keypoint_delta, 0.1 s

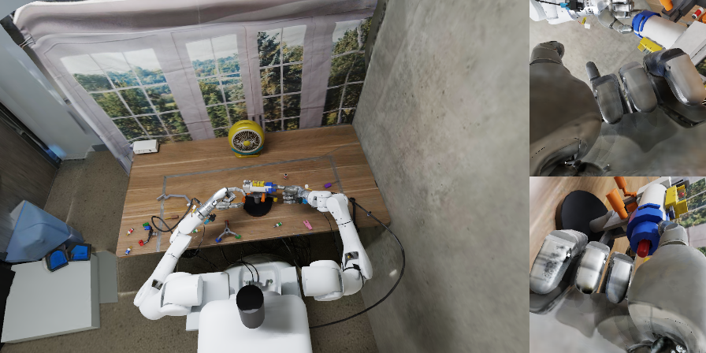R 40 1213 717, -99 10 11, -14 -92 -37, 40, tips -40 -140 239, -38 -191 240, -11 -149 138, 8 -150 135, 27 -154 126. L -112 1117 603, 98 8 -20, 20 -7 98, 35, tips -54 145 233, -53 188 233, -27 152 133, -6 155 129, 17 164 122. Camera 1406, -1 84 55, 100 1 0

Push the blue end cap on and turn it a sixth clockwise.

R500500500501504501499496498t500500500i500500500r500500500 L498499501500502504499502495t500500500i500500500
